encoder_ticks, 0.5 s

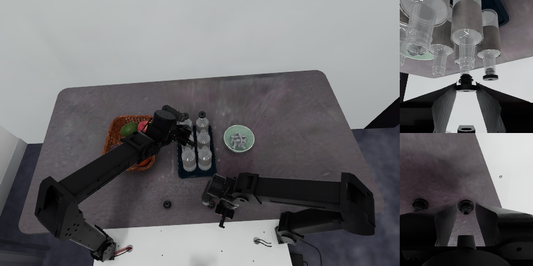R joints 63 75 42 -46 3 1, 107 -109 67, 8 16 -98, -89 46 0, 25. L joints -38 94 71 -16 -1 0, 367 10 189, 59 -49 -64, 64 77 -1, 28. Camera -93 -15 920, 51 -3 -86, -9 -100 -1
2764,2906,2521,1520,2085,2059,25,1619,3118,2854,1865,2042,2049,28

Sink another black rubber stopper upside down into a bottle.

2759,2989,2556,1563,2084,2055,26,1618,3125,2849,1875,2038,2052,0
